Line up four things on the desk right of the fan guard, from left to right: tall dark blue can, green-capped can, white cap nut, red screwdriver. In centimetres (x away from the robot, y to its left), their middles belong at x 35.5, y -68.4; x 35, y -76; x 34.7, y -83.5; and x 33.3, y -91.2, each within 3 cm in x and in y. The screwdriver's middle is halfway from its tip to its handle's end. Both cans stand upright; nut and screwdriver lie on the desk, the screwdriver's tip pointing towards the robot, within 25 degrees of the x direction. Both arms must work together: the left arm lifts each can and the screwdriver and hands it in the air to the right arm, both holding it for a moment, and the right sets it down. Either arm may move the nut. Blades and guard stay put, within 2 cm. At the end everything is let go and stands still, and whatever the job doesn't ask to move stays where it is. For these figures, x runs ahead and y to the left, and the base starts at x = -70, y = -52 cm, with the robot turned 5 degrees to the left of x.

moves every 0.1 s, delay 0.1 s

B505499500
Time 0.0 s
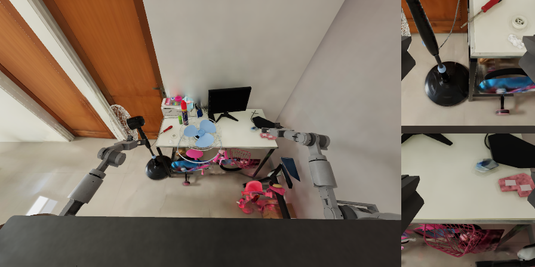C550 R616685411503565576600496499076e616643270 L383701400502567574600500497076e376645259 E500550

R496496502 L503500500 B510499500
R496496502 L503500500 B515498499
R498498501 L503500501 B518497499
R499498501 L503500500 B520497499
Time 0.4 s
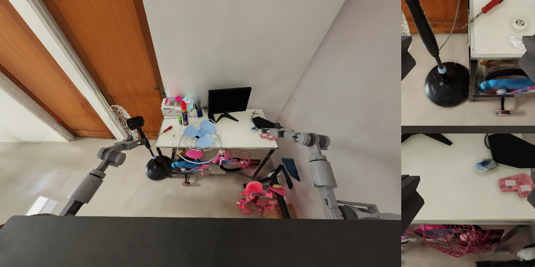C550 R617685414502565576600496500075e619642273 L384701401501567574600500498076e379644261 E500550

L502499500 B520497499
B520497499
B520496499
B520496498
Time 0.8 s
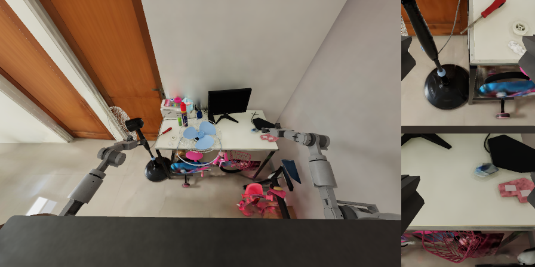C550 R619681410503565576600496499075e619639269 L386697400502567574600500497076e379641259 E500550

B520496498
B520496498
B520496498
B520496499
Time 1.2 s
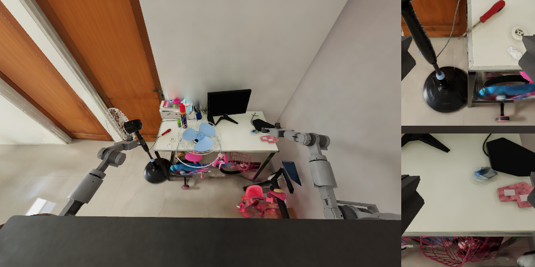C550 R617682411503565576600496499075e617640270 L384698401502567574600500496076e377642261 E500550

B520496499
B520497499
B520497498
B520497498
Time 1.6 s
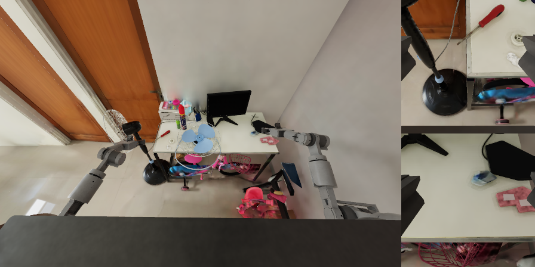C551 R617681414503565576600496500075e618639273 L384698402502567574600500497076e378641262 E500550

B520496498
B520496499
B520496499
B520496499
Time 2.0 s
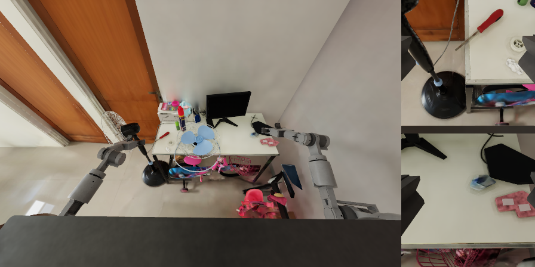C550 R620685418502565576600496500075e622643277 L387701405501567574600500498076e382645264 E500550

B520496498
B520496498
B520497499
B520497499
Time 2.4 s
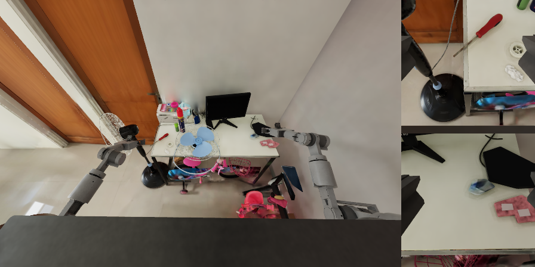C549 R614676420504565576600496498075e613634279 L381692412503567574600500495076e373636272 E500550

B520497498
B520496498
B520496498
B520496498
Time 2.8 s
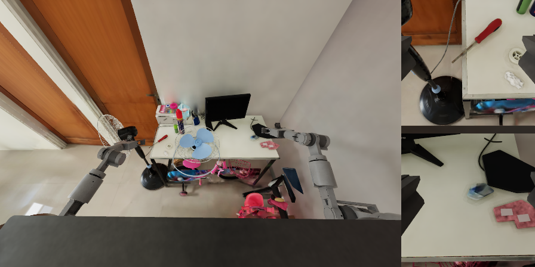C550 R617681410503565576600496499075e618639269 L384697399502567574600500497076e378641258 E500550

B520496499
B520496499
B520496499
B520497498
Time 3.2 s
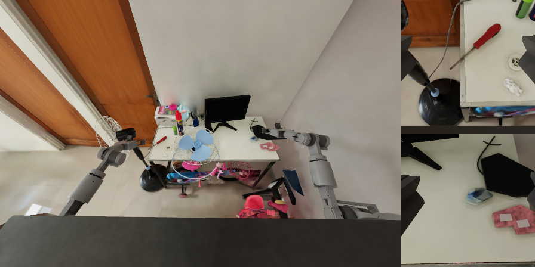C550 R618681413503565576600496499075e618639272 L385698403502567574600500497076e378641262 E500550

B520497498
B520497498
B520496499
B520496499
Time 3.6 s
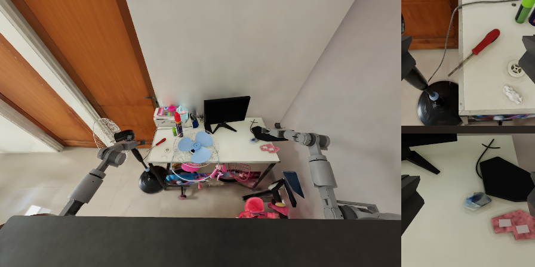C550 R620678409503565576600496499075e620636268 L387694399502567574600500496076e380638258 E500550

B520496499
B520496498
B520496498
B520496498
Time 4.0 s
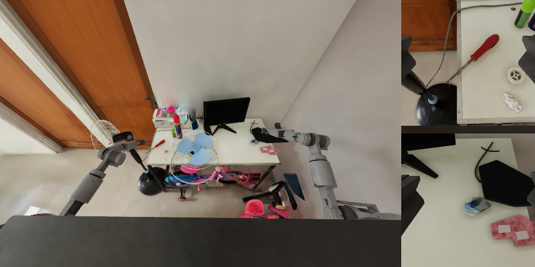C549 R619681416502565576600496500075e621638275 L386697403501567574600500498076e381640262 E500550

B520497498
B520497499
B520497499
B520496499
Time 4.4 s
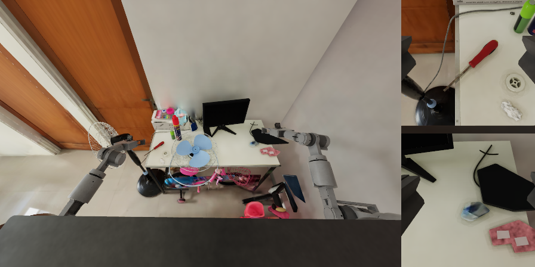C550 R619682416503565576600496499075e620640275 L387698405502567574600500497076e380642264 E500550

B521496499
B521496498
B521496498
B520496498
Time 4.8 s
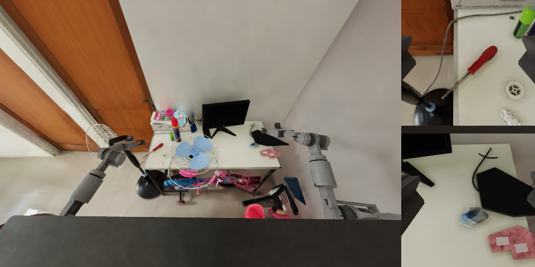C550 R619681412503565576600496499075e619639271 L386697402502567574600500497076e379641261 E500550

B520497498
B520497499
B520497499
B520496498
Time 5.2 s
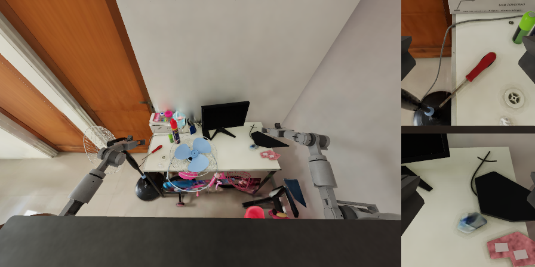C550 R619677414503565576600496500075e621635273 L386694403502567574600500497076e381637262 E500550

B520496499
B520496499
B520496498
B520496498
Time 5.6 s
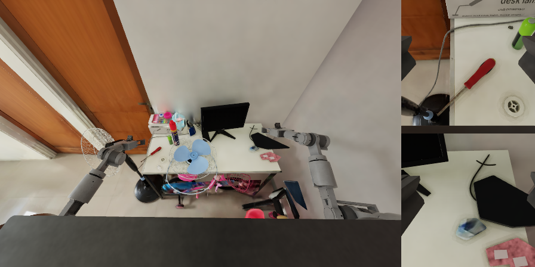C550 R620684416503565576600496499075e621642274 L387701405502567574600500497076e381644264 E500550

B520496498
B520497498
B520497499
B520497499
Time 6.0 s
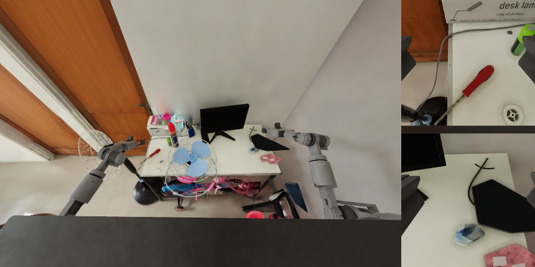C550 R618680418503565576600496500075e619637277 L385696406502567574600500497076e379639265 E500550

B520496499
B520496499
B520496498
B520496498
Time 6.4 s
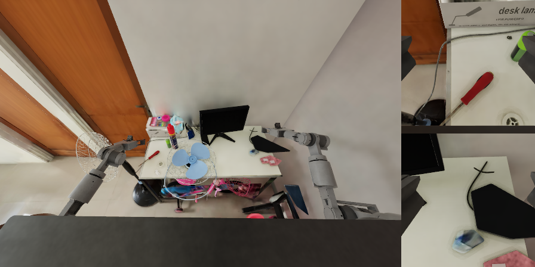C550 R618682411503565576600496499075e618640270 L385698400502567574600500497076e379642260 E500550

B520497498
B520497498
B520497499
B515497499
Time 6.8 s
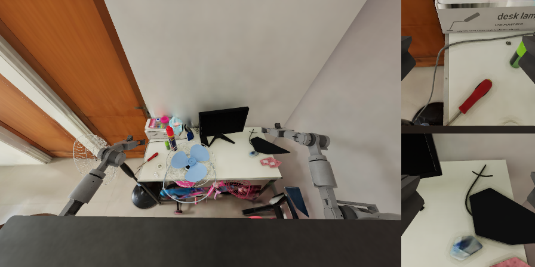C549 R618678416502565576600496500075e620636274 L385695403501567574600500498076e380638262 E500550

B510497500
B506498500
hold
hold
